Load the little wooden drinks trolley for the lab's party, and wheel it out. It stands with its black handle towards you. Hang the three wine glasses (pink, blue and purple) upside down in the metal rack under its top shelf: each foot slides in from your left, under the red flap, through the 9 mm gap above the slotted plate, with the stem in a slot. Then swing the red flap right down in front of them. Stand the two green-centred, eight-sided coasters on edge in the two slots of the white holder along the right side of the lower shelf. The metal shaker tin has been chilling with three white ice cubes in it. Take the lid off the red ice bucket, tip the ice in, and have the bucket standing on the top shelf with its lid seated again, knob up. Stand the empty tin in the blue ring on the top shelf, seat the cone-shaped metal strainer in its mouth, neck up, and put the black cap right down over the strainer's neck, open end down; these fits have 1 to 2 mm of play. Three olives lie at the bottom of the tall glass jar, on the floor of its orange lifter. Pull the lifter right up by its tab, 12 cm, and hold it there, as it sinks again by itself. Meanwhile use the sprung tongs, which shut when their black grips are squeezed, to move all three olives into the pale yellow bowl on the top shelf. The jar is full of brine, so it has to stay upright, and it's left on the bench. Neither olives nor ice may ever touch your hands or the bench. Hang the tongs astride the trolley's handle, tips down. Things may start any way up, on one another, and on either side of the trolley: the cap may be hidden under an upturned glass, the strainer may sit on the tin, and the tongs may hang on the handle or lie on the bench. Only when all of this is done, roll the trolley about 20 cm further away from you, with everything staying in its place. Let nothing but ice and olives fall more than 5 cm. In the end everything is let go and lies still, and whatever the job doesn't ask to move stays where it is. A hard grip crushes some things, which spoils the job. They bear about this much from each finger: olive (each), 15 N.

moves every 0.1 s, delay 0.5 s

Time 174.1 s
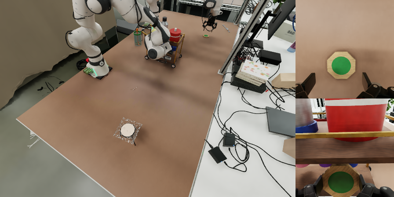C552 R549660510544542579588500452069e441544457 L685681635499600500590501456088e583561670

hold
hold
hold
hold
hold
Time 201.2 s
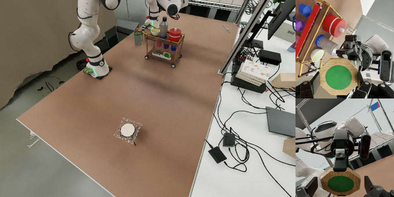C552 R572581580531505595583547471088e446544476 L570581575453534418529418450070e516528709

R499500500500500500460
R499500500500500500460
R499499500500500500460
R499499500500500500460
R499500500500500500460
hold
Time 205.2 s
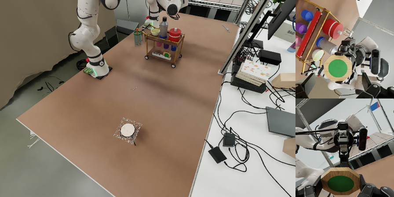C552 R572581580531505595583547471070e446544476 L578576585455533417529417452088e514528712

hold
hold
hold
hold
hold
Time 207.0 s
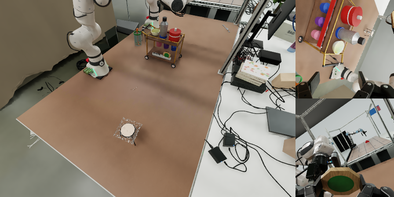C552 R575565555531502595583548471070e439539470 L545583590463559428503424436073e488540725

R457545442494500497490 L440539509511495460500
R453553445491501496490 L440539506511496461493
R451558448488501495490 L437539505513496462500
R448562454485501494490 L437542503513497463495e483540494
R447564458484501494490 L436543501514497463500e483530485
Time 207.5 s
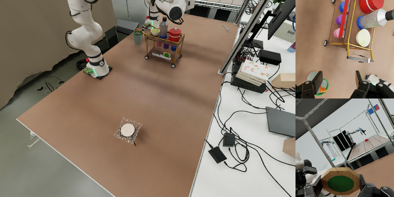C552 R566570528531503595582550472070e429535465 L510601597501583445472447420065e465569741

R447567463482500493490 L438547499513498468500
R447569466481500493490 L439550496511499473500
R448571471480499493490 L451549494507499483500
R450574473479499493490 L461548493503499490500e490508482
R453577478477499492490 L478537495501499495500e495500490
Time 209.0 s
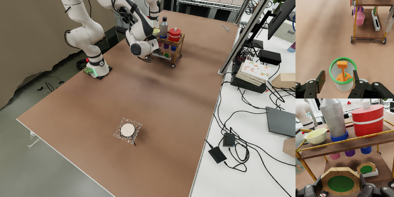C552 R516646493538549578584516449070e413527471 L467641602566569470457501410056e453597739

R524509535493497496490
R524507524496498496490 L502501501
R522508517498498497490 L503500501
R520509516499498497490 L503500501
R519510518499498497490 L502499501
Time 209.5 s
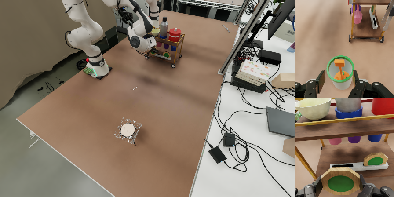C552 R516658508537564568586504449070e414527476 L465642601563571468455500411056e453594739

R519510520498498497490
R518510522498498497490
R518510522498498497490
R518510522498497496490
R518510521498497496490 L501498499
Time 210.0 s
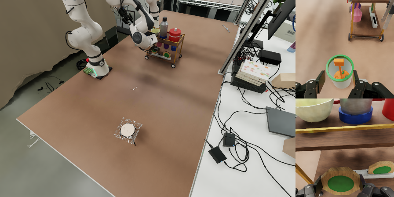C552 R518659513537565567586503449070e417528476 L466643601563571469455500411056e454592739

R518510521498498497490 L501498499
R517509520498498497490 L501498499
R517509519498498497490 L501498499
R516507516498498497490 L501498499
R515506512498498497490 L501498499
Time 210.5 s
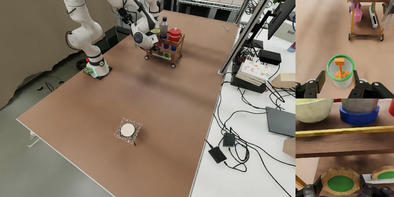C552 R520662518537565566586502449070e421530475 L465643601563571468455500411056e454592739

R514504510498498497490
R513504509498498496490
R513503508498497496490
R511503508499498497490
R508503506
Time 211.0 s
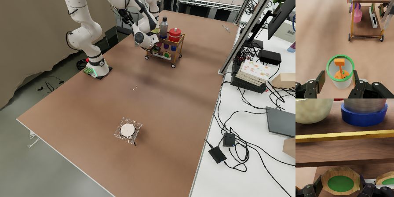C552 R521663522537565566586503449070e424531474 L466642601563571468455500411056e454593739

R504502503
R502501500
hold
R499499499
R499498498
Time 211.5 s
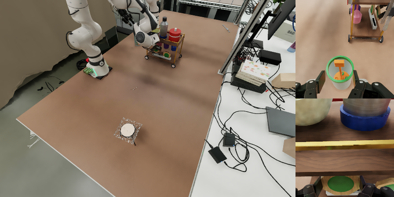C552 R524664524538565566587499451070e426532473 L466642601563570468455499411056e454593739

R498498498
R498498498
R498498498
R498498498
R498498498
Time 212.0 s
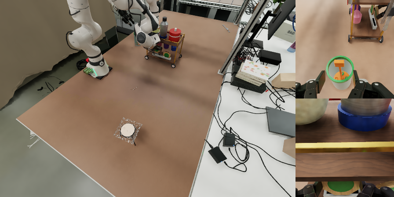C552 R525665524538565566587499451070e428533472 L466642601563570468455499411056e454593739

R498498498
R499501499
R499504500
R499506501
R499508502500499500490
R499508502
R499508502
R499510502
R499512502
R499514502
R500515502
R500515502
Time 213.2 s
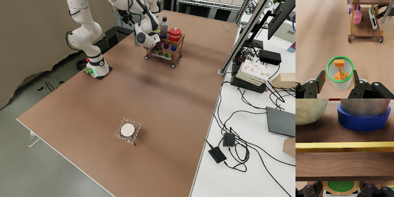C552 R525665524539564566587499451070e428533472 L466642601563570468455499411056e454593739

R501514503
R502512503
R502510503
R503508503
R504507503
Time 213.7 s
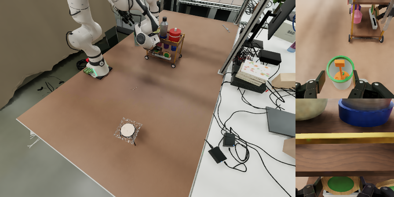C552 R524666524538564566587499451070e429533472 L466642601563571468455500411056e454593739

R505507505
R506508507
R506508508
R506508508
R505508506
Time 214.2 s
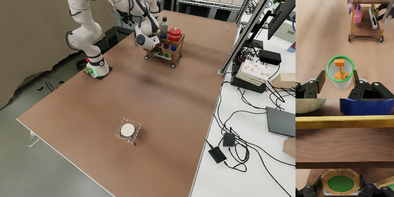C552 R524668524538564566587499451070e431534471 L466642601563571468455500411056e454593739

R505509504
R504508502502500499490
R503508501504500499490
R502509500507499497490
R501509499510499496490
R500510498512499495490
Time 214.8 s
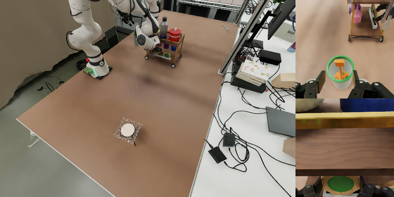C552 R525669526538564566587499451070e432535470 L466642601563571468455500411056e454593739

R498509497513499495490
R497507497513499495490e513511484
R496506498513499495490e512511486
R496505498511499495490
R495506499510499495490
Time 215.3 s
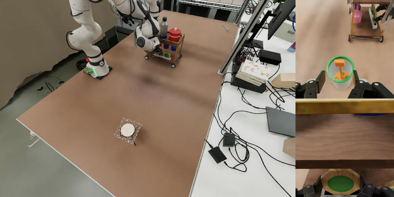C552 R526670525541559570587498451070e434537468 L466642601563571468455500411056e454593739

R495505500507500497490
R495504501505500498490
R495502501504499499490
R495500501503499500490
R495500501
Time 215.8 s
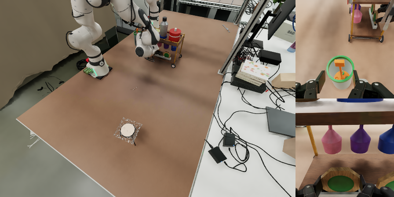C552 R526671524544547577587499451070e438540463 L466642601563571468455500411056e454593739

R495500501
R496500501
R496501501
R497501501
R498501500
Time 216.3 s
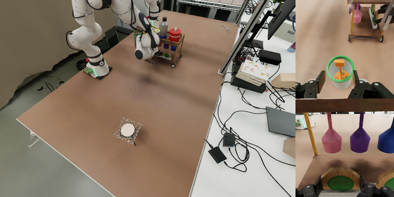C552 R526672524545544578587499451070e439541462 L466642601563571468455500411056e454593739

hold
hold
hold
R500500500500500500518
R500500499500500500518
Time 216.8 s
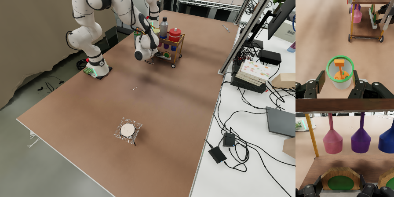C552 R525672524545542579587500451070e439541461 L466642601563571468455500411056e454593739

R500500499500500500518
R500500500500500500511
hold
R501499502
R501499502
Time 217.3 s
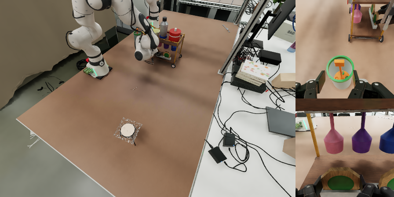C552 R524672524544542579587499451077e439541461 L466642601563571468455500411056e454593739

R501499502
R501499502
R501499502
R501499502
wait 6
R498497494 L503499499502500503500
R495494489 L506498499504500506500
R490489479 L510495498507501513500
R485484470 L514492499510501519500
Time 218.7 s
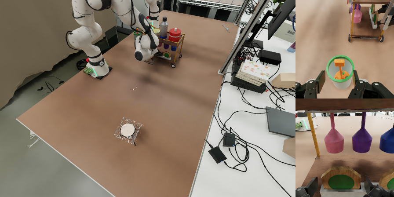C552 R524672524544542579588499452088e439541461 L466642601563571468455500411056e454592739

R480480464 L513493500511502522500
R477478463 L511495500511502522500
R478480470 L506501501509502518500
R480483477 L502504500507502514500
R484488486 L499506500504502509500
R487491492e485489514 L498505500501502505500
R489493495e488491512 L499504500
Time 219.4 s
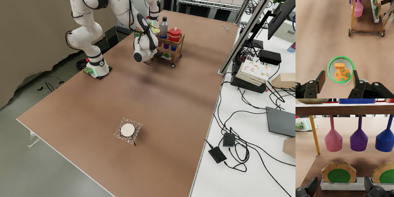C552 R522669516545541580588499452088e436539460 L470638600549584476454501411056e455584736

R491495496 L500502499
R492495498 L501502499
R492495498 L501502499
R493495497 L501501498
R495496498 L501501499
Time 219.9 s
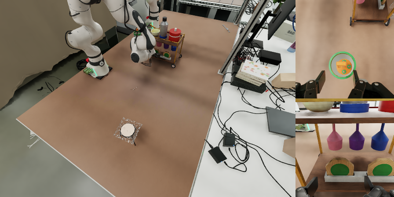C552 R519666511545541579587498451088e430536461 L470639600538591483454502411056e458573732

R497498499
hold
hold
hold
R502502500
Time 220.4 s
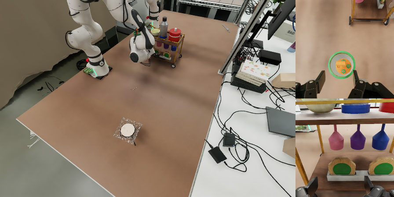C552 R517665511544542579587499451088e429535463 L470639600537591481453501412056e458573732

R502501500
R502501500
R502501500
R502501500
R502501500
R502501500
R502501500 L504508497
R502501500 L507516496
R502501500 L512527493
R502501500 L516535492500499499500
R502501500 L515532492
R502501500 L513526493
L509517494
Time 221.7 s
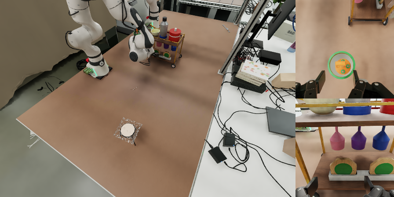C552 R517665511544542579587499451088e428534464 L470641600537591480453500412056e458573733

L506512496
L504508497
L502505498
L502503498
L501502498
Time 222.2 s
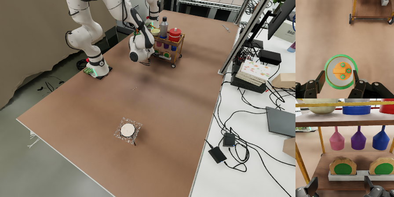C552 R517665511544542579587500451088e428534464 L475651597537591481454500411056e456575730

L501502498
L501502498
L501502498500500499460
L501502499500500499460
L501501499500500499460
L500500499500500500460
L499499499500500500464
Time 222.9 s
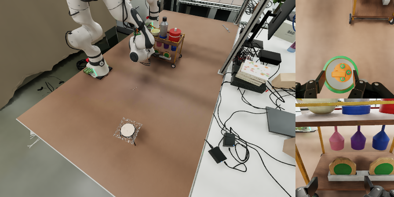C552 R517665511544542579587500451088e429534464 L476653597537591480453500412056e456575730

L499499499500500500473
L499499499500500500473
L499499499500500500473
hold
hold
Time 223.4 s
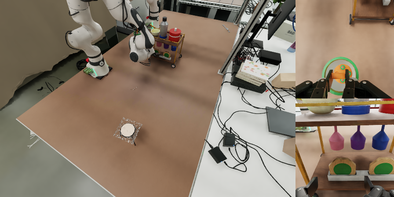C552 R517665511544542579587500451088e429534463 L476653597538591480453500412027e455576729

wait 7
R500494491498500501500
R501488483497500502500
R502472466490501505494
R503458454485502509494
R503443450477502513492
R501433452471503516500
R497429462466504517493
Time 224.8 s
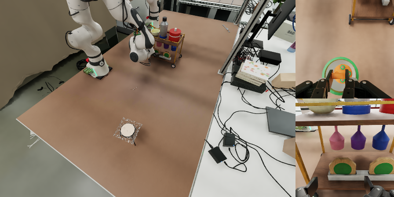C552 R517665510544542579588499452088e427534464 L476653596538590480453500412027e455576729

R494428471463505518500
R492430483461505518492
R491431491460506518500
R490433501461506519492
R489434506461506519500
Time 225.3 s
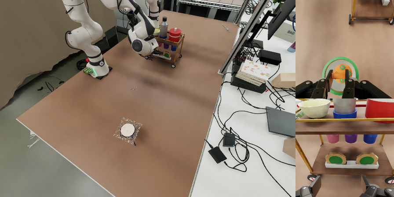C552 R518650492533567567589501455078e412528475 L476653596538590480453500412027e455576729

R488436512461506520492
R489438517462505520500
R490441526463505519493
R492443534465505518500
R494448546469505516493e573499450
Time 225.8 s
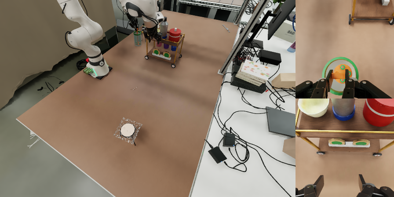C552 R514626489511597523589500455065e394526493 L476653596538590480453500412027e455576729

R497454554474505515495
R504469544485505510500
R506484552495506507500
R503494558501506506500e581522466
R497501568503506504500e572525482
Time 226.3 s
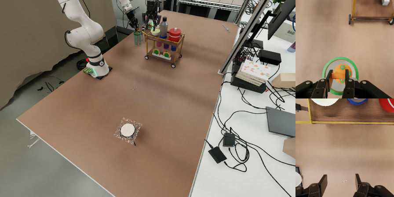C552 R505605497486594468589498455056e399527496 L476653596538590480453500412027e455576729

R492505577503504503500
R491513575503503502500
R491518570502503502500
R493525562502503502500
R494529556501504502500
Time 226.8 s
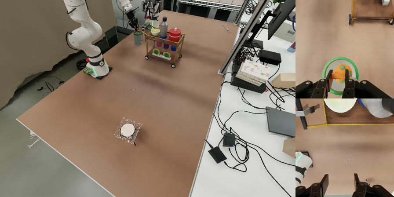C552 R504596514478585453588497453052e420530485 L476653596538590480453500412027e455576729

R496534550501504502500
R496537547501504502500
R497537543501503501500
R499537541501503500500
R498534527501503500500
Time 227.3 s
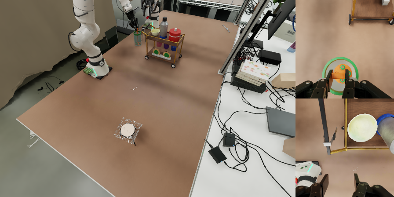C552 R501602538478586455588498453052e435537486 L476653596538590480453500412027e455576729

R497531515501503499500
R496527505502503499500
R495524499501502498500
R495517499
R494510502
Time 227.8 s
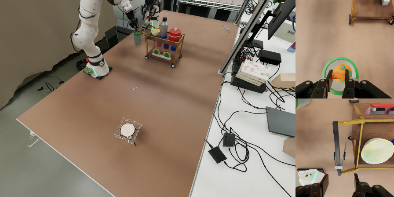C552 R499616550475585454588500453052e443543490 L476653596538590480453500412027e455576729

R494505504
R495502506501502498500
R495501506501502498500
R495501506501502498500e492494503
R495501505
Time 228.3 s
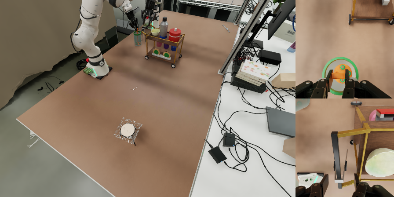C552 R499623549474586455588502452052e445545489 L476653596538591480453500412027e455576729

R495500503
R497499500
hold
hold
hold
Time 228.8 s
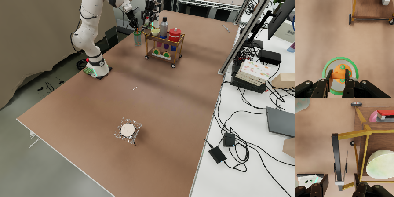C552 R499624550475586456587501452052e445545489 L476653596538591480453500412027e455576729

hold
hold
hold
hold
hold
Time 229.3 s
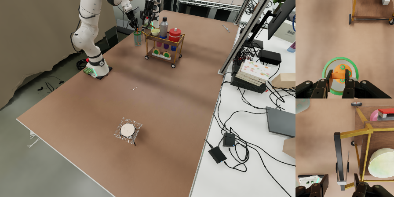C552 R498624550475586456587500450052e443543489 L476653596538591480453500412027e455576729

hold
R499505497
R497511494
R495517490
R493521487
R492521485
R492519485
R492516486
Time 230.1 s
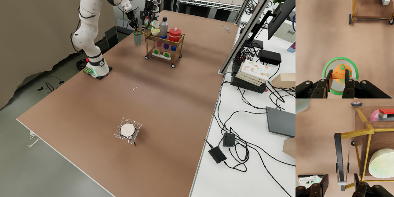C552 R498624550475586456587500450052e443543489 L476653597538591480453500412027e455576729

R492514487
R493511489
R493510491
R493508492
R494506493
